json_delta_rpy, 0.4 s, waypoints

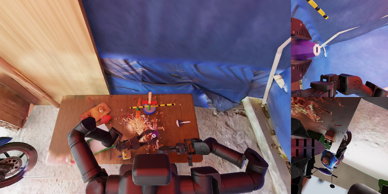R 195 -76 157, -6 96 -27, -41 22 89, 40. L 291 -47 231, 35 -94 6, -88 -35 -33, 44. Camera 64 8 1268, 45 1 -90, -1 -100 -1

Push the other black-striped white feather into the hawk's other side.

{"right": {"position": {"x": 6.0, "y": -0.1, "z": 2.0}, "rotation": {"roll": -0.1, "pitch": -0.2, "yaw": 0.0}, "grip": 0.00}, "left": {"position": {"x": 0.6, "y": 0.2, "z": 0.6}, "rotation": {"roll": -0.2, "pitch": -0.4, "yaw": -0.1}, "grip": 0.00}}
